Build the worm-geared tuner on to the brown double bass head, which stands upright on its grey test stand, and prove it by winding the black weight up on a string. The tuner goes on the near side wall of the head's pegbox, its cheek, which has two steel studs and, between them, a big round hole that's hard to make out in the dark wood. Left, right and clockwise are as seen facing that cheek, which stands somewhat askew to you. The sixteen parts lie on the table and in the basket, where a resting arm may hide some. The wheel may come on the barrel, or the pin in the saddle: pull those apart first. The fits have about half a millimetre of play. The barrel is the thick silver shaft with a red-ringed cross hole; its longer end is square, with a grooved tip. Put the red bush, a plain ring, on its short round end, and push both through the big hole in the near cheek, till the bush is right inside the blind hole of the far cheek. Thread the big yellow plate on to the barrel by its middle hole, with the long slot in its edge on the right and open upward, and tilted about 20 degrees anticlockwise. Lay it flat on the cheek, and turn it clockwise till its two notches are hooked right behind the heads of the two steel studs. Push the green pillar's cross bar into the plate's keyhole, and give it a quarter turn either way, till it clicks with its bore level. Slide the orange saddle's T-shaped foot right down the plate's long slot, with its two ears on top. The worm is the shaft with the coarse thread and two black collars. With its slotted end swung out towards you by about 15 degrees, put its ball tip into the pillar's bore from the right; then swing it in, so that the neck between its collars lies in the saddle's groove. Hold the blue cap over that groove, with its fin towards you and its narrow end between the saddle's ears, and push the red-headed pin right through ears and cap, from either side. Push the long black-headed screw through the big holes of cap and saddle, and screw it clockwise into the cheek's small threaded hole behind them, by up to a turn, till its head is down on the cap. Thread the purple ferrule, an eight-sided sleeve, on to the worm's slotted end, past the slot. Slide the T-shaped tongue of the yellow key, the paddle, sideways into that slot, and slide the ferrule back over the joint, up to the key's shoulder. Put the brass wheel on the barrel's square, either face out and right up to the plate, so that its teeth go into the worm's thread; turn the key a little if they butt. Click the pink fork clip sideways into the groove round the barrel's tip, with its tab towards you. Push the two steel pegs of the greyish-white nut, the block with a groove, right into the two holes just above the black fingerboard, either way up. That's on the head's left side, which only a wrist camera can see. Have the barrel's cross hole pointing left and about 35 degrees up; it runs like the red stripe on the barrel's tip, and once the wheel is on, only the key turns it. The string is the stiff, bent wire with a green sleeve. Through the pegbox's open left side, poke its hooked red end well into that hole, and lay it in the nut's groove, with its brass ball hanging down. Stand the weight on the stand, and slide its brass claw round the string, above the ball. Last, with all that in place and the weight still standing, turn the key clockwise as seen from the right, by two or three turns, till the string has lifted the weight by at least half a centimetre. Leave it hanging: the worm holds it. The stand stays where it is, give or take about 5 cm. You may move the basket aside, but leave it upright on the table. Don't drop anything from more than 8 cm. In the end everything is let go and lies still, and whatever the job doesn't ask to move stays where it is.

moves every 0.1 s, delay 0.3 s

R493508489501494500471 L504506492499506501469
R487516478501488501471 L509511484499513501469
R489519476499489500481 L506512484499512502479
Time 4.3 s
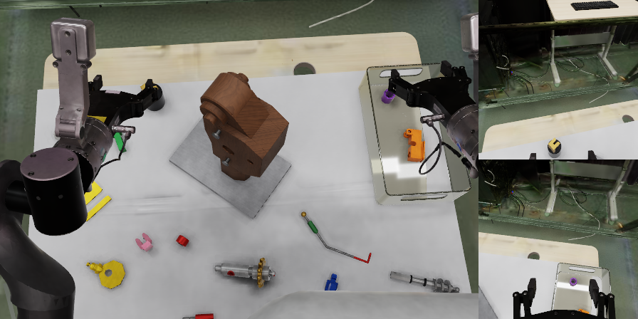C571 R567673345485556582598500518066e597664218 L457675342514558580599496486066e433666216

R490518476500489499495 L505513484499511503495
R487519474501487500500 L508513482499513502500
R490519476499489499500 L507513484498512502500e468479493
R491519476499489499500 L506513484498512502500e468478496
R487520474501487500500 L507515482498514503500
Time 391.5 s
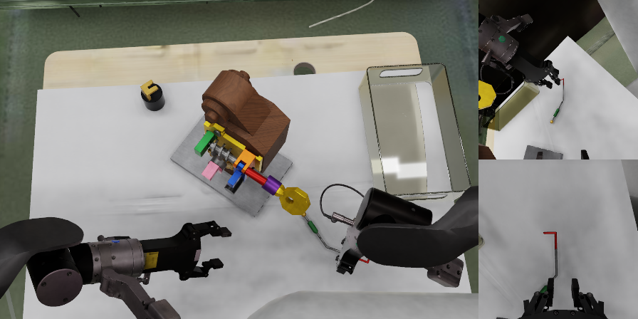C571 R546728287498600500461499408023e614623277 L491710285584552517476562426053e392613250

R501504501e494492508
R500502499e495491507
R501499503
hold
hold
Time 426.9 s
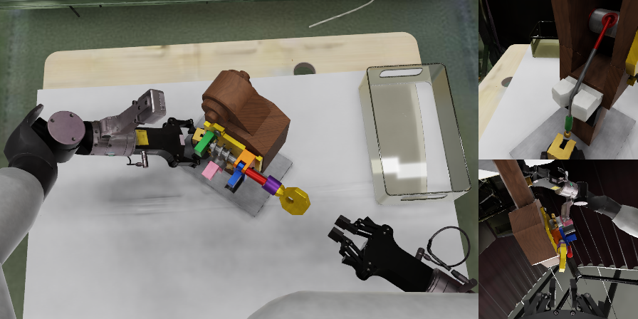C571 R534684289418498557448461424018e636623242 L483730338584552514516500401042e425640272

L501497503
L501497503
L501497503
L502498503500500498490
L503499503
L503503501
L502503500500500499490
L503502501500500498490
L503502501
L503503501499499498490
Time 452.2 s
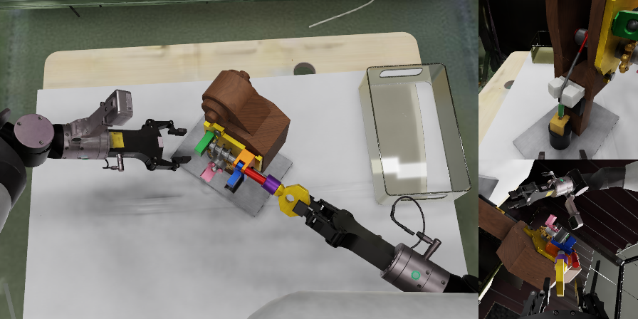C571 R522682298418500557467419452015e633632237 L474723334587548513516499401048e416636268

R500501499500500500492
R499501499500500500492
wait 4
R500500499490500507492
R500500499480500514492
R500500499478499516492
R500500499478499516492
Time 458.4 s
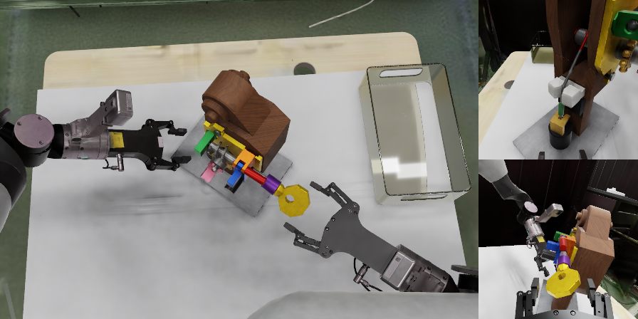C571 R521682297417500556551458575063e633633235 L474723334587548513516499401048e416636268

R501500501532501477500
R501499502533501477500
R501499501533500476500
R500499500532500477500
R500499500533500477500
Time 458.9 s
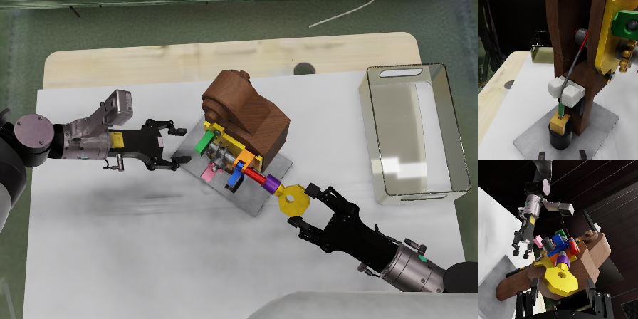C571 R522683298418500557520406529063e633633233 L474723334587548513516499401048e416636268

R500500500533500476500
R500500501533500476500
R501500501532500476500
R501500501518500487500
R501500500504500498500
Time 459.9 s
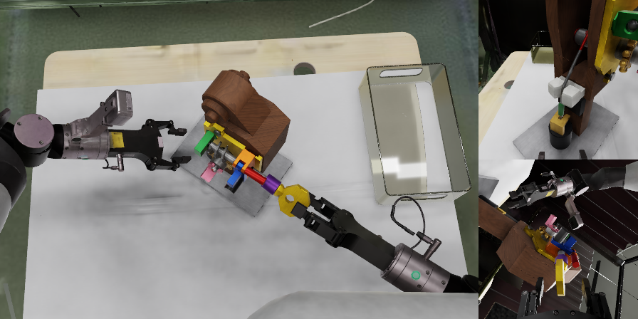C571 R522682298418500557466419452033e633633235 L474723334587548513516499401048e416636268

R500500500500500500492
R500500500500500500492
R500500500500500500492
hold
hold
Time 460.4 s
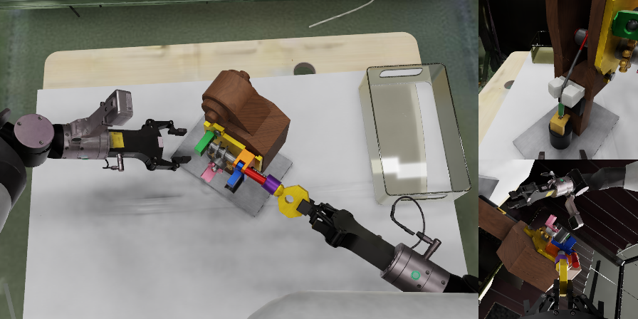C571 R522682298418500557466419452009e633633235 L474723334587548513516499401048e416636268

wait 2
R500500500490500507492
R500500500480500514492
R500500499478500516492
R500500499478500516492
R500500499478500516492
R500500499478500516492
R499500499478500516492
R499500499478500516492
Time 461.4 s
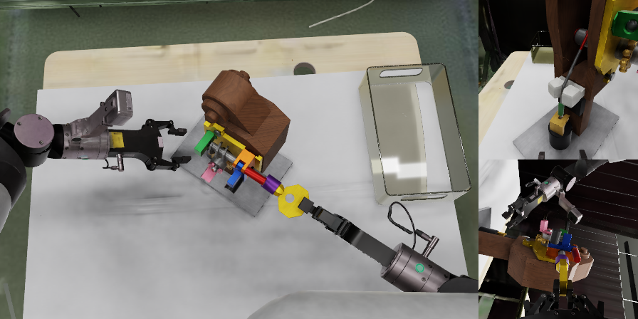C571 R522683298418500557492401490009e633633234 L474723334587548513516499401048e416636268

R500500499478500516492
R500500499478499516492
R500500499479499516492
R500500499479500516492
R500500499478500516492
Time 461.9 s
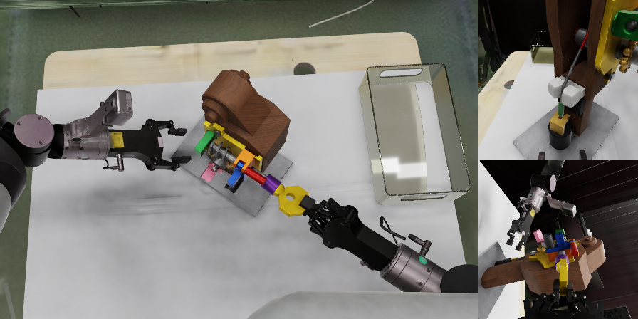C571 R522683298418500557524410536009e633633234 L474723334587548513516499401048e416636268

R500500499478500516492
R500500500478500516492
R500500500478500516492
R500500499478500516492
R500500499478500516492
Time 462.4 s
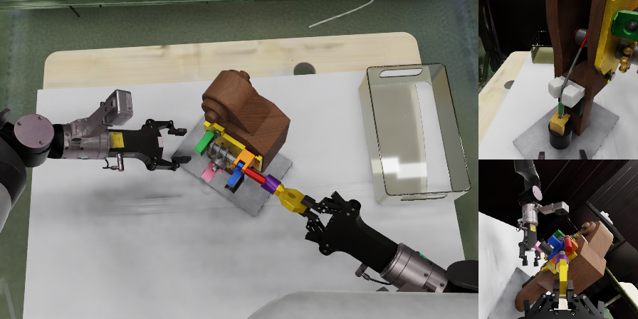C571 R522683298418500557547443568009e633634234 L474723334587548513516499401048e416636268

R500500500478500516492
R500500500478500516492
R500500500479500516492
R500500500479500516492e499502497
R500500500479500516492e500501497
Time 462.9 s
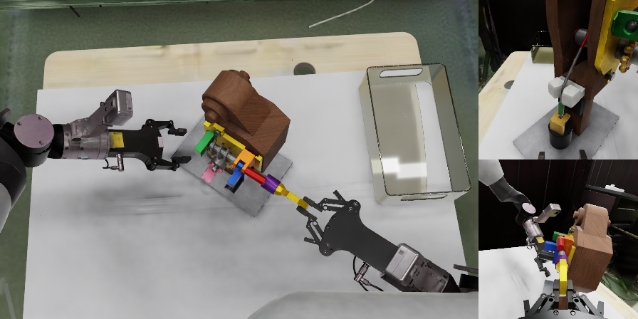C571 R522683298418501558557488581009e633634234 L474723334587548513516499401048e416636268

R500500500478500516492
R500500500478500516492
R500499500479500516492
R500500500479500516492
R500500500478500515492
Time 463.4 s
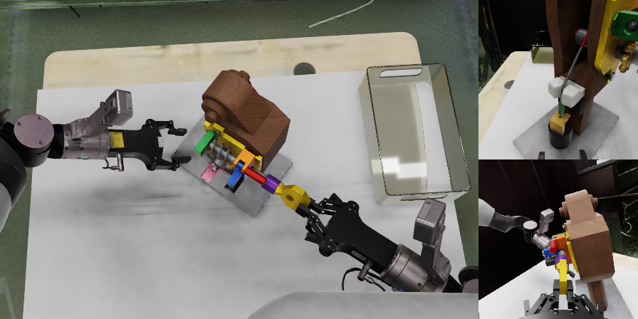C571 R522683298418500557552544574009e633634234 L474723334587548513516499401048e416636268

R500499500478500515492
R500499500478500516492
R500500500488500509492
hold
hold
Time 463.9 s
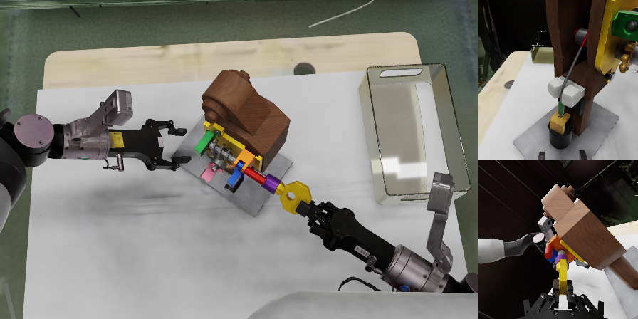C571 R522683298418501557535580548009e633633234 L474723334587548513516499401048e416636268

hold
R500500500500500500540
R500500500500500500540
R501499500500500500540
R500499500500500500529
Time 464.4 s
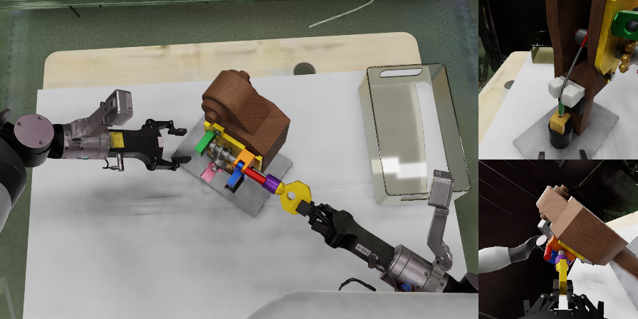C571 R522683297418501557534581548015e633633234 L474723334587548513516499401048e416636268

R500500500500500500516
R500500500500500500507
hold
hold
hold
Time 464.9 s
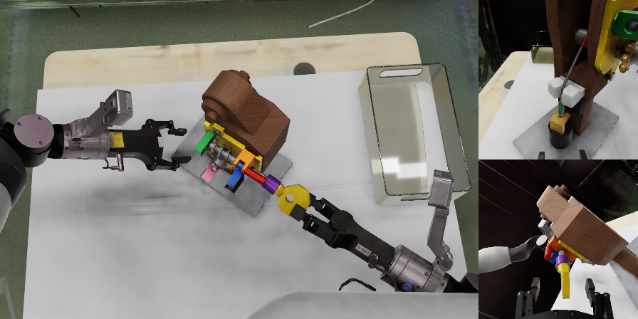C571 R522682297418500557534581548063e633633234 L474723334587548513516499401048e416636268

hold
R500500501515500490500
R500500501529500479500
R501501501532500476500
R501500501533500477500
R502500502533501477500
R502500502533501477500
R502500502533501476500
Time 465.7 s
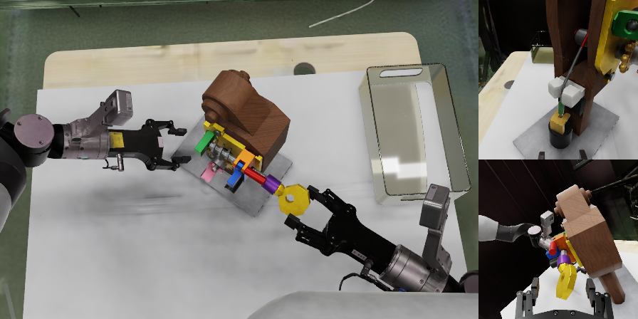C571 R522682297418500557555527579063e633633234 L474723334587548513516499401048e416636268

R501501502532501476500
R501500501532500477500
R501499501533500477500e499503491
R501500501533501477500e499503491
R501500501532501477500
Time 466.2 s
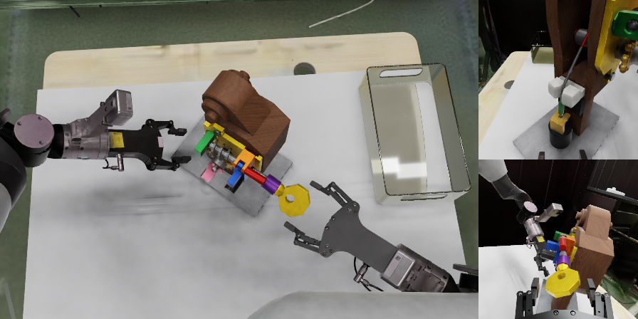C571 R522682297418500557551458575063e633634233 L474723334587548513516499401048e416636268

R500499500532500477500
R501498501533500477500
R501499501533500477500
R501499500533500477500
R500499500533500477500
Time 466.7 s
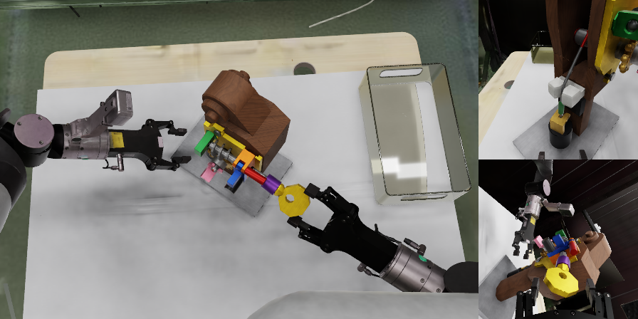C571 R522683297418501557519406529063e633634231 L474723334587548513516499401048e416636268

R500500500532500476500
R500500500532500476500
R500500500533500477500
R500500500518500487500
R500501500503500497500
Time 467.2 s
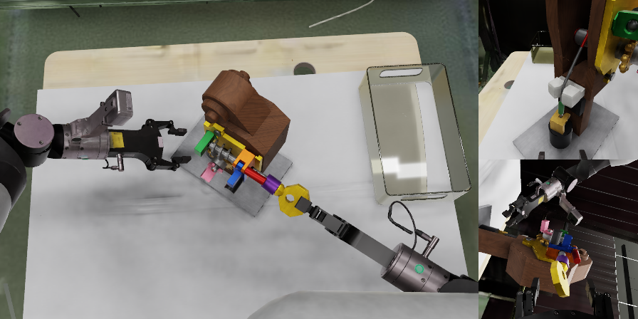C571 R522682298418501557476409466063e633634232 L474723334587548513516499401048e416636268

R500500500500500500460
R500500500500500500460
R500500499500500500460
R500500499500500500467
R500501499500500500479
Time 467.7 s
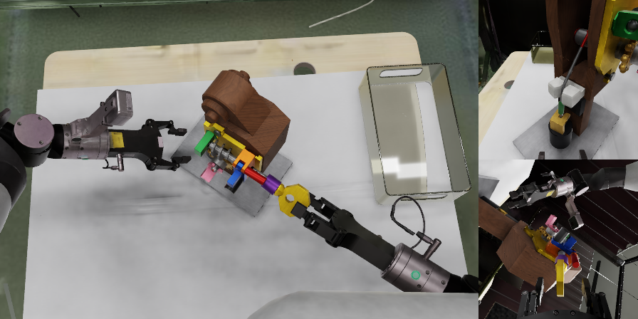C571 R522682298418500557466419452033e633634233 L474723334587548513516499401048e416636268

R500501499500500500492
R500501499499500500492
R500501499499500500492
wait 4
R499501499490500507492
R499501499481500514492
R500500499479499516492
R500500499478499516492
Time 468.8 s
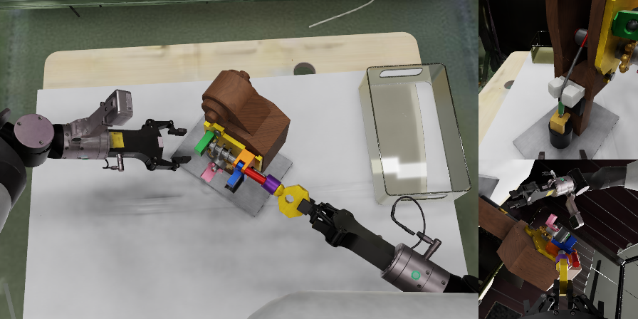C571 R522683298418500558470415458009e633634232 L474723334587548513516499401048e416636268

R500500499478500516492
R500499499479500516492
R499499499479500516492
R500500500478500516492
R500500500478499516492
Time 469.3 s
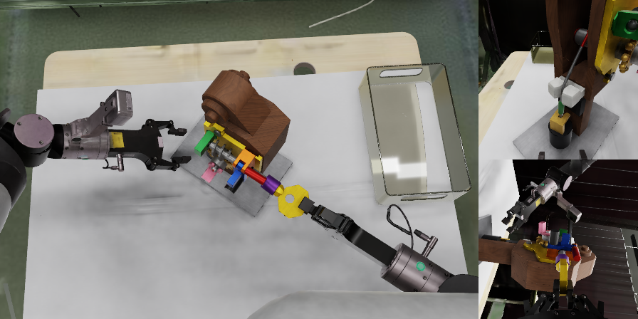C571 R522683298418500558498400498009e633634232 L474723334587548513516499401048e416636268

R500499500479499516492
R500499499479500516492
R499500499479500516492
R499500500478500516492
R500499500478500516492
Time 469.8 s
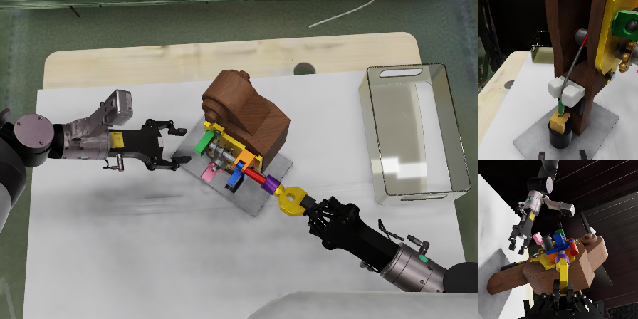C571 R522683298418500557527412539009e633634232 L474723334587548513516499401048e416636268

R500499500479500516492
R500499500479500516492
R500499500479500516492
R500499500479500516492
R500499500479500516492
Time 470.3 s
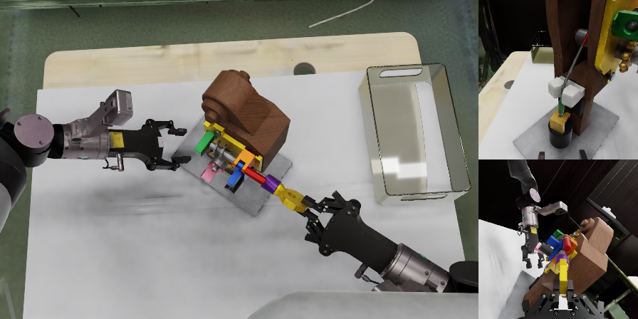C571 R522683298418500558549447570009e632634232 L474723334587548513516499401048e416636268

R500499500479499516492
R500499500479499516492
R500499500479500515492e500501498
R500499500479500516492e500501497
R500499500478500516492
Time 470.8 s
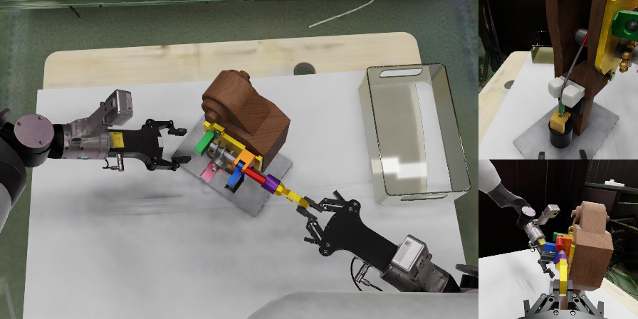C571 R522683298418500557557496582009e632634232 L474723334587548513516499401048e416636268

R500499500479500516492
R500499500479500516492
R500500500488500509492
hold
hold
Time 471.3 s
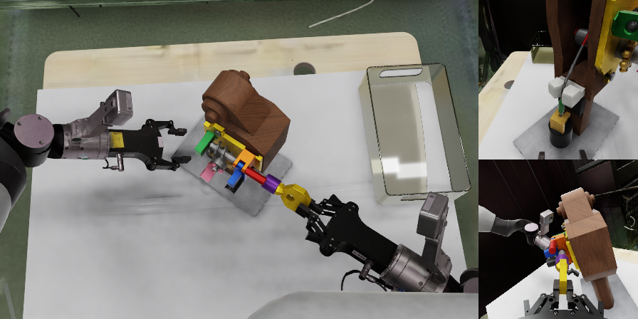C571 R522683297418500557551547572009e632634232 L474723334587548513516499401048e416636268

hold
R500499501500500499514
R500499501500500499514
R500499500501500500511
hold
hold
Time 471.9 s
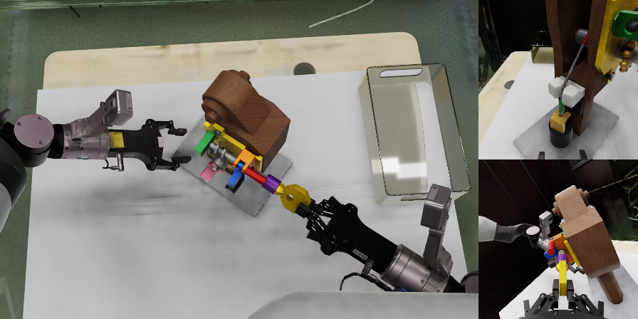C571 R522682297418501557550549571018e633634232 L474723334587548513516499401048e416636268

hold
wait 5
R506501496500500500519
R512500492500500500519
R519502488499500500512
R519501486
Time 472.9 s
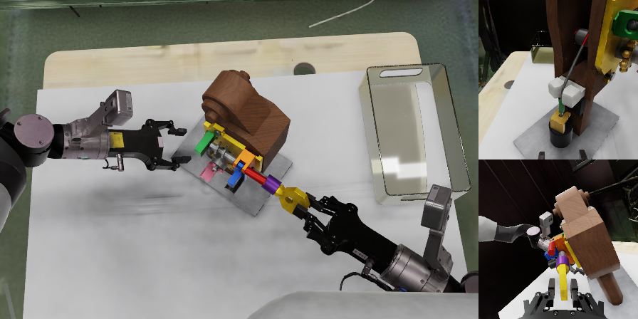C571 R523682297418499557550548572027e633633232 L474723334587548513516499401048e416636268

R517501487
R509500493
R507500495
R508499494
R509501493
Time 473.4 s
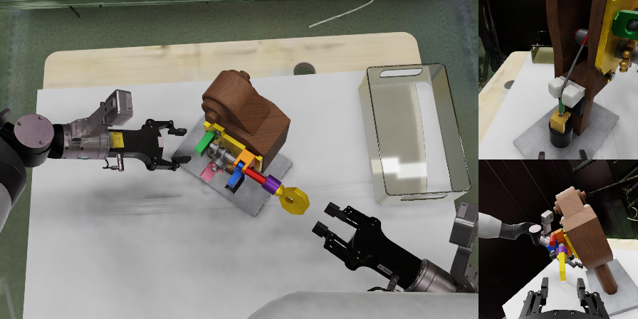C571 R531683292418500557550549572038e636628230 L474723334587548513516499401048e416636268

R507501494
R506500496
R507500496
R507500496
R506501496
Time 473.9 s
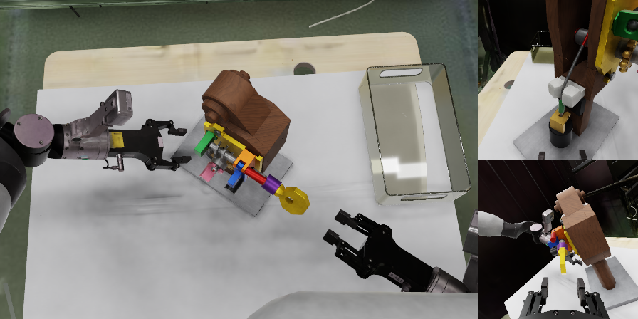C571 R534682289418500557550549572038e637625229 L474723334587548513516499401048e416636268

R503501498
hold
hold
hold
hold
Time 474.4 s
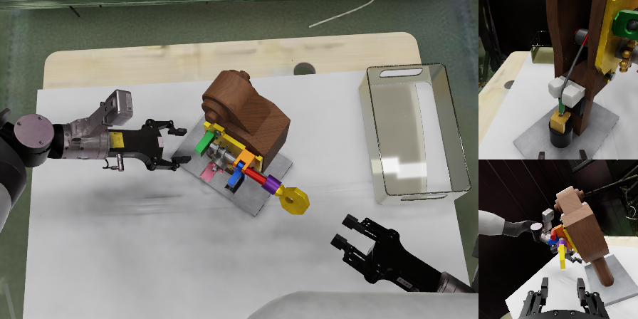C571 R536682288418500557550549572038e638624229 L474723334587548513516499401048e416636268

hold
hold
hold
hold
hold
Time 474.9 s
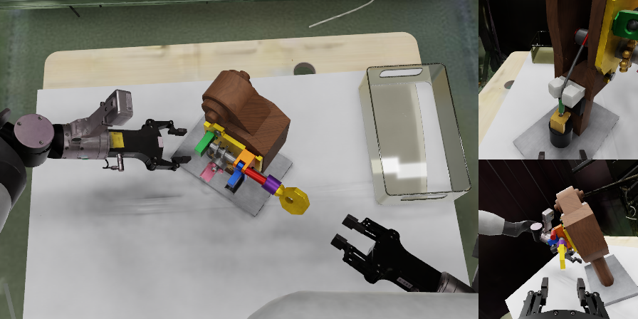C571 R536682288418500557550549572038e638624229 L474723334587548513516499401048e416636268

hold
hold
hold
hold
hold
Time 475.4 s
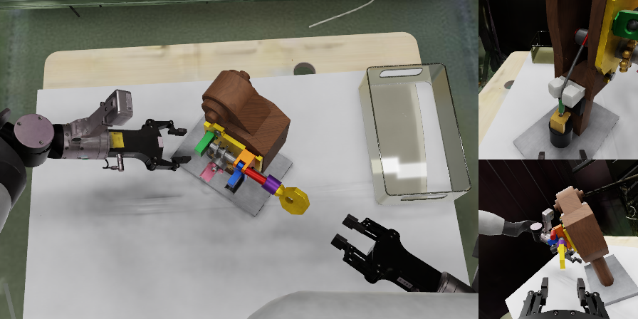C571 R536682288418500557550549572038e638624229 L474723334587548513516499401048e416636268

done
